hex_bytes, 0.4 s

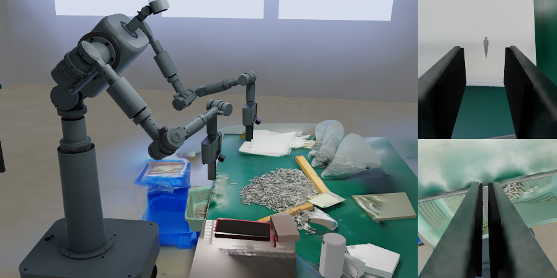R 13 784 1691, 0 100 1, -31 1 -95, 3. L 201 753 2083, 0 100 0, -29 0 -96, 28. Camera 821, 0 34 94, 100 0 0

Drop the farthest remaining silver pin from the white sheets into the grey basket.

63482F9EB7F57FA655FFF800800800800800800B0A
